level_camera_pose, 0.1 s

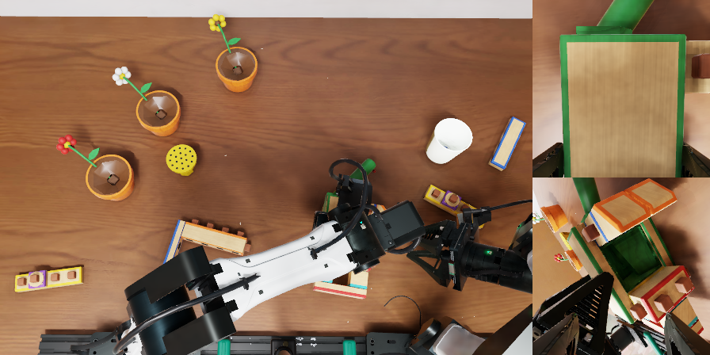R 256 777 155, -77 53 35, 29 78 -55, 50. L 137 803 186, 6 94 35, 99 0 -17, 63. Camera 901, 0 94 34, 100 0 0
R564694289423553535529578445050 L534701297506594535599500483063

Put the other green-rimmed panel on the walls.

R564694289423553535529578445051 L535700297507593537599499484022
